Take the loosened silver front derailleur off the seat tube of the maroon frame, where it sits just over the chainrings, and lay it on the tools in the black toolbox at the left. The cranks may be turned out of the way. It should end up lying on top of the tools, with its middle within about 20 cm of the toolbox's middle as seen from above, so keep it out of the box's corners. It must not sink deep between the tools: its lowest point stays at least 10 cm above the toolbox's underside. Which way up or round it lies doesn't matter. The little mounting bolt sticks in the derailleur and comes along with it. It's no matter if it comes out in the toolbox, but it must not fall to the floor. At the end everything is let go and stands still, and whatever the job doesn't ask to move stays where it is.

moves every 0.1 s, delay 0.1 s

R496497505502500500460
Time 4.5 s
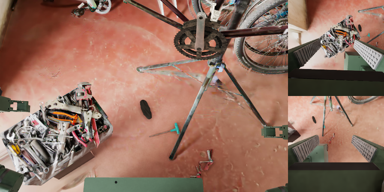C564 R604706317500595530600501498087e610694268 L387704337499595530600500501087e381688281

R492494509504501500460
R482487518509501500462
R474481527513501500482e504496505
R468477533516502500500e503496506
R466474537518502500505
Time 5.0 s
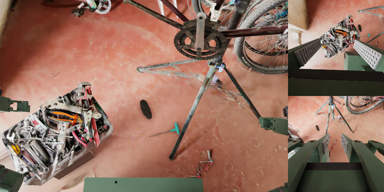C564 R593698329501587549600501495036e609692271 L387704337499595530600500501086e381688281

R463473538519502500500
R463473538518502500500
R463473538518502500500
R464473538519502500500
R464474538518502500500
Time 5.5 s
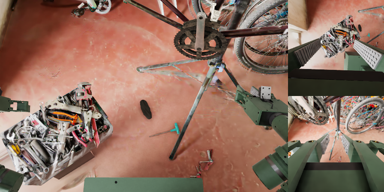C564 R575684349503567574600504492037e607691274 L387704337499595530600500501086e381688281

R464474538518503499500e487499504
R463473538519503499500e487498505
R463473537518502500500
R464474535515501500500
R464475534513502500500
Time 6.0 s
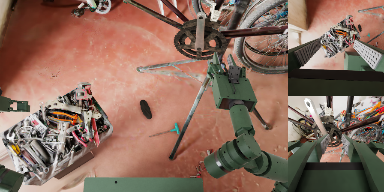C564 R555669369506538592599507490037e601689277 L387704337499595530600500501086e381688281

R468479528509501500500
R472482521505500500500
R481488513
R488493508
R495497504
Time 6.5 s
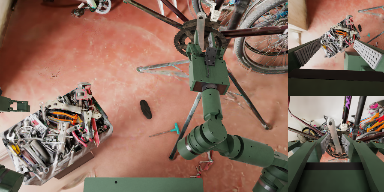C564 R541659381508526596599508490037e592684285 L387704337499595530600500501086e381688281

hold
hold
hold
R492507500
R485513500500501499500
R474517508
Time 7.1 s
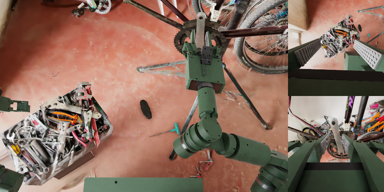C564 R538661382508526596599508489037e589683286 L387704337499595530600500501086e381688281

R464518517
R471515521
R479512522
R493508521
R504506520
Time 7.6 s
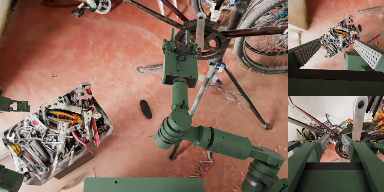C564 R524669392508526596599508489037e583681288 L387704337499595530600500501086e381688281

R516504510
R525502499
R535501493
R543501491
R546501491
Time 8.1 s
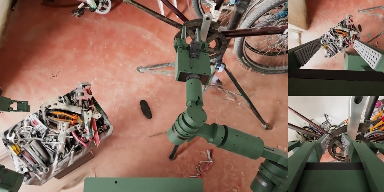C564 R536670393508526596599508490037e591683287 L387704337499595530600500501086e381688281

R545501491
R530490493
R517481495
R505473498
R498470501
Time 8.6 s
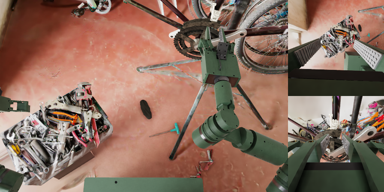C564 R553664389509527596599508489037e603685284 L387704337499595530600500501086e381688281

R496481501
R498494500
hold
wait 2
R500500509
R500499518499499501500
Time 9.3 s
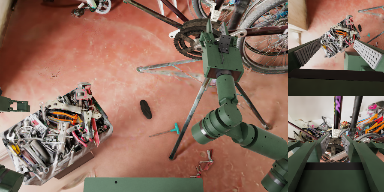C564 R552658390509526596599508489037e600682288 L387704337499595530600500501086e381688281

R501501519
R502504517
R502504513
R501503509
R501502505500500500464
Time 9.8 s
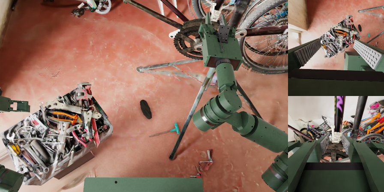C564 R552659399508527596599508490037e601680290 L387704337499595530600500501086e381688281

R500501501500500500464
R500501500500500501475
R500501500500500501477
R500501500500501501477
R500501500500501501477
